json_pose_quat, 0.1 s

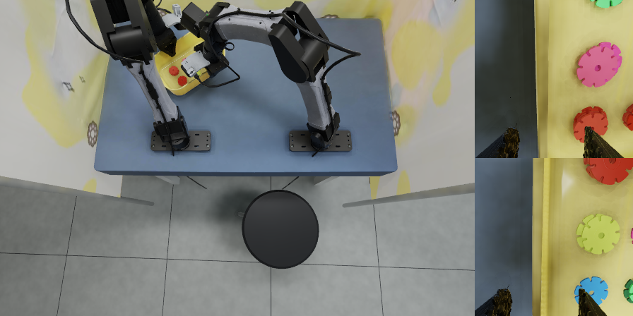R 237 138 56, 2 24 -97, 77 61 17, 44. L 318 281 54, -15 -15 -98, -78 -60 21, 43. Camera -252 3 852, 22 4 -97, 1 -100 -4
{"right": {"position": [0.237, 0.138, 0.056], "rotation": [0.044, -0.426, -0.896, -0.114], "gripper": 0.044}, "left": {"position": [0.318, 0.281, 0.054], "rotation": [0.099, 0.893, -0.439, -0.036], "gripper": 0.043}}

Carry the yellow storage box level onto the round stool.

{"right": {"position": [0.233, 0.140, 0.045], "rotation": [0.051, -0.430, -0.894, -0.110], "gripper": 0.022}, "left": {"position": [0.326, 0.277, 0.046], "rotation": [0.088, 0.895, -0.436, -0.023], "gripper": 0.023}}
